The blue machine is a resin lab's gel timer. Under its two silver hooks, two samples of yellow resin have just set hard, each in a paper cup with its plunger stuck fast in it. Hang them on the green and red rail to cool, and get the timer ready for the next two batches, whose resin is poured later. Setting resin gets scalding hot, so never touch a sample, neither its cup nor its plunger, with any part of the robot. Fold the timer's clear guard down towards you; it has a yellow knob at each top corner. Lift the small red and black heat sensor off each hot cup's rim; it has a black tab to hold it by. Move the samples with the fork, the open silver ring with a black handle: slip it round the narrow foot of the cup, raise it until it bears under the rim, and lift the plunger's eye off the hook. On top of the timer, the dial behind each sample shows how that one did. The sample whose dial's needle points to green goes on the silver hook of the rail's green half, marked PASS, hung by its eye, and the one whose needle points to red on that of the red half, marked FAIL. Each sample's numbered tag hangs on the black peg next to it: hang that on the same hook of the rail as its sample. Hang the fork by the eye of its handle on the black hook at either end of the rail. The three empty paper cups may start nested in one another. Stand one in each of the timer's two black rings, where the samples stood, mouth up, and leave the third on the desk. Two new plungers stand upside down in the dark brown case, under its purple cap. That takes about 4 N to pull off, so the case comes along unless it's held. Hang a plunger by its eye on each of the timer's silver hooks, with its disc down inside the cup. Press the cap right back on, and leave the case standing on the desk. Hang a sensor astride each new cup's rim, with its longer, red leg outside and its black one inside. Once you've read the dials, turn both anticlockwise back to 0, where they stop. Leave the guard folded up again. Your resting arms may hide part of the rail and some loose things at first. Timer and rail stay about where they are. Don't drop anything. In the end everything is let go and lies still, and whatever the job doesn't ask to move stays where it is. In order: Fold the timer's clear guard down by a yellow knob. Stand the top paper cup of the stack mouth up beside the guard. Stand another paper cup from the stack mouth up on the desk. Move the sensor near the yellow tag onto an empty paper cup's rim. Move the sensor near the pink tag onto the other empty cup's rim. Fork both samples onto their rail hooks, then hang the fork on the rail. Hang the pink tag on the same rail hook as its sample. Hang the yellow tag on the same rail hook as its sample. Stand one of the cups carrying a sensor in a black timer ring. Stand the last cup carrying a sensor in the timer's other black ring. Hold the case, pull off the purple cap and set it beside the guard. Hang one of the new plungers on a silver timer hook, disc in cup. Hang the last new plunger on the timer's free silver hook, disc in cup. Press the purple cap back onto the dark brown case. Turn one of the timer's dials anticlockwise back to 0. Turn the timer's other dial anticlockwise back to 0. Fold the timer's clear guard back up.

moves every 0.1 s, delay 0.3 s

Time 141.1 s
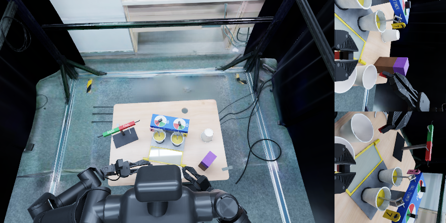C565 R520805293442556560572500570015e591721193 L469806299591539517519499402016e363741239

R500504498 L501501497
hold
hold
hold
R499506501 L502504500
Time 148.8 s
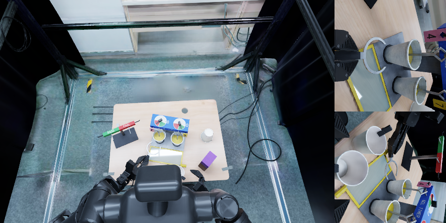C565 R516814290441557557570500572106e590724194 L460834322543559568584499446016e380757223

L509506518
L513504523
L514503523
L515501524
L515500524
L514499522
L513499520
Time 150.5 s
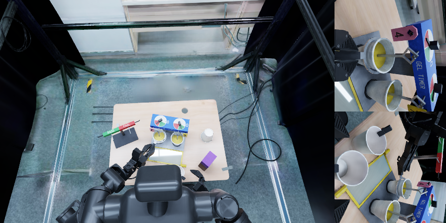C565 R516814290441557557570500572106e590724194 L471823340545554571585499447016e386765231

L501488500
L501492502
L500497501
L500497501
L500496501
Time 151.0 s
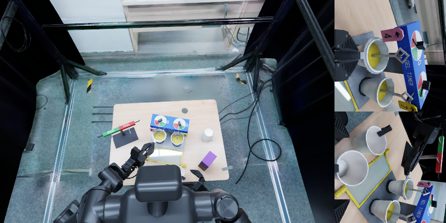C565 R516814290441557557570500572106e590724194 L470817339546554570584499446016e385764230

L500496501
L500496502
L500497502
L500497502
L500497502
L500497502
L500497502
L500497501
L500498501
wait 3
L498499492
L496498483
L494499470500499500490
L492497463
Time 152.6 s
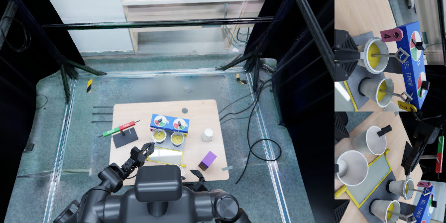C565 R516814290441557557570500572106e590724194 L470816339546554571584499446017e385763229

L476496470499488501490
L459495482499476502490
L451496488500472499490
L449499490501471496490
L455501494500477498490e524495466
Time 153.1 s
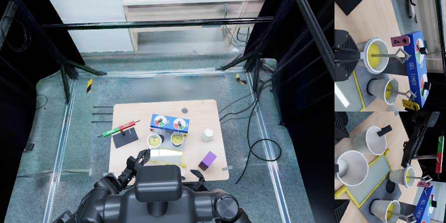C565 R516814290441557557570500572106e590724194 L461814328535554577591501458017e381755218

L465500496498483500490e520498476
L480498500499491501490
L495498500
hold
hold
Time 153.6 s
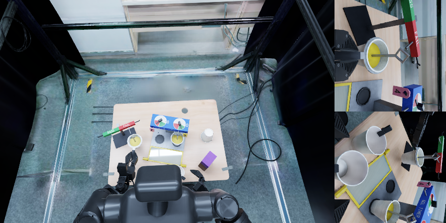C565 R516814290441557557570500572106e590724194 L440812325504553585600499496017e389752202

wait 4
L498501507
L495502514
L492500521
L490499522
L490499523
L490499522
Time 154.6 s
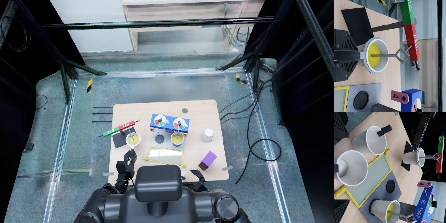C565 R516814290441557557570500572106e590724194 L439813328503553585600499497017e390753203

L491499520
L491499519
L495506512
L497513505
L500523500
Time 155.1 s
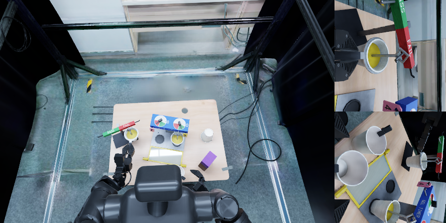C565 R516814290441557557570500572106e590724194 L434813338503553585600499497017e390758209

L500529500498500500490e513509501
L500537499497500500490e515512503
L500541499497500500490
L500538499
L500533499497500500490
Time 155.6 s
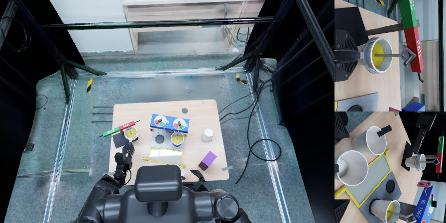C565 R516814290441557557570500572106e590724194 L433821340502553585600500497017e393761211

L500520499
L500508499
L500502499
L500502499
L500503499
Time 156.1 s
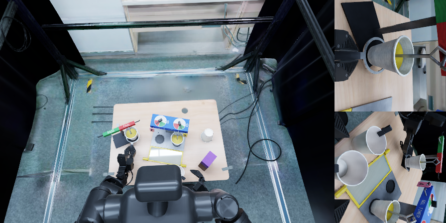C565 R516814290441557557570500572106e590724194 L433835340502556583600500498017e397765213

L500503499
L500503499
L500502499
L500502499
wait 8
L500500487
L499500475
L499501466
L498500465
L502496458500502500490
L505492452500503500490
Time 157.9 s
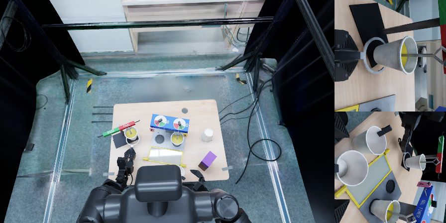C565 R516814290441557557570500572106e590724194 L434835334503556583600499497017e396762210

L528495475500516499490
L549498501500527498490
L551494516501531499490e481510532
L549494515501531500490e484511535
L542492513501530502490
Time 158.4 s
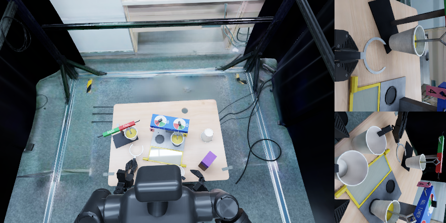C565 R516814290441557557570500572106e590724194 L442834318517556581598498481017e391753203

L537492510500531503490
L539494512500529503490
L542497517501527503490
L537503518500517502490
L528506520501506501490
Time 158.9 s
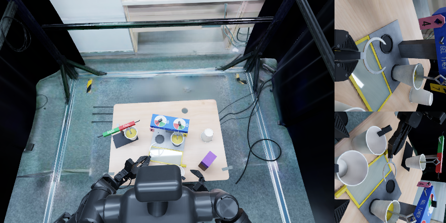C565 R516814290441557557570500572106e590724194 L465832322557558558573498431017e382758222

L516505510
L505502503
hold
hold
hold
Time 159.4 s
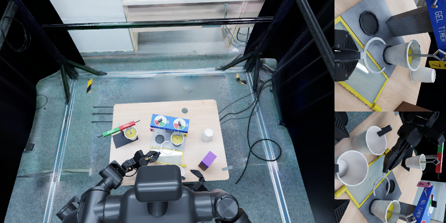C565 R516814290441557557570500572106e590724194 L478834328566560546557500418017e386766236

hold
L509503506
L516507511
L521505514
L521504515
L522501516
L522501516
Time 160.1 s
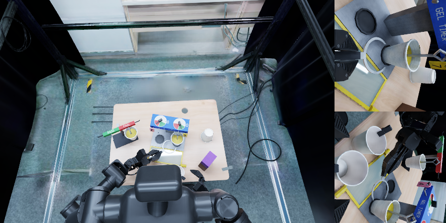C565 R516814290441557557570500572106e590724194 L482836331566559546557500418017e389768239

L521500515
L519500513
L510500507
L503500503
L499488500501500498490
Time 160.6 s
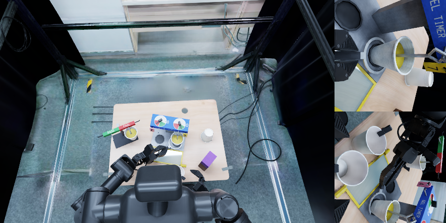C565 R516814290441557557570500572106e590724194 L493836339566559546557500418017e397773245

L500475500502500497490
L499466500503500496490
L499463500503500496490
L497471500502500498490
L498478501
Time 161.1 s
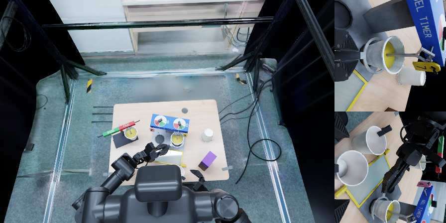C565 R516814290441557557570500572106e590724194 L495830340568556547557499418017e398773246

L499482501
L499482500501500499490
L500488501e501500496
L500495501e503501496
L501497501
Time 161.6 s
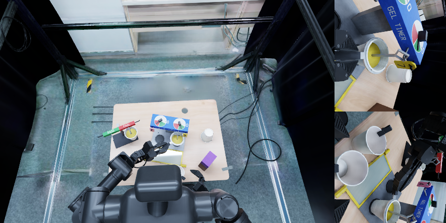C565 R516814290441557557570500572106e590724194 L495818340570554547557499418017e395772245

L500497501
L501497501
L501497501
L501497501
L501497501
L501497501
L501497500
L501498500
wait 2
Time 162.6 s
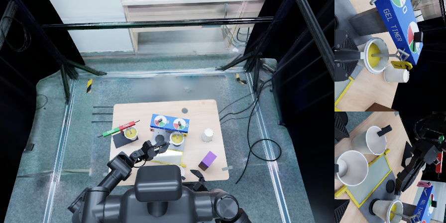C565 R516814290441557557570500572106e590724194 L494816340570553548557500418017e395772243

hold
L499499492
L498500483
L495500473
L493499467
L479497469502493499490
L465497472503486498490
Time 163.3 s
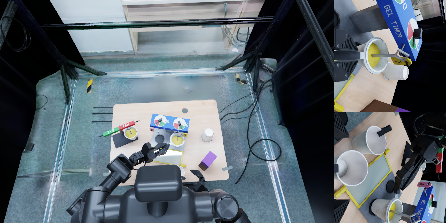C565 R516814290441557557570500572106e590724194 L494816335570552548557500418017e393770239

L453501477503481498490
L449501483503479497490
L446502486502480498490
L446503486501481500490
L446503487500481501490e503474463
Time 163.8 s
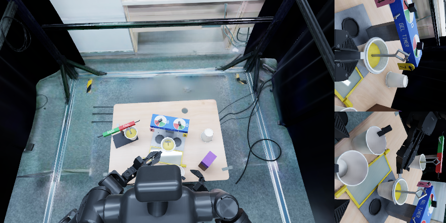C565 R516814290441557557570500572106e590724194 L479813324560547565573502432017e386760219

L447503487499482500490e507476466
L446501489498483500490
L445502490497483501490
L446500492497484501490
L447499493497485501490
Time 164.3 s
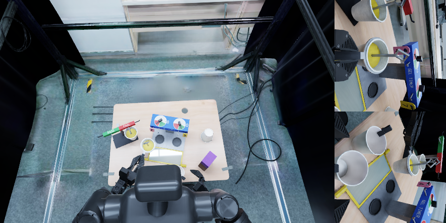C565 R516814290441557557570500572106e590724194 L452813318535544582592501460017e386747201

L447498495496486501490
L447497496496487500490
L456497498497490501490e507488488
L466498499497493501490e507492490
L483498500498496500490
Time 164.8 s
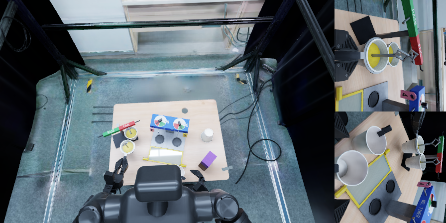C565 R516814290441557557570500572106e590724194 L425813315512550586599499487017e387738192

L494498501
hold
hold
hold
hold
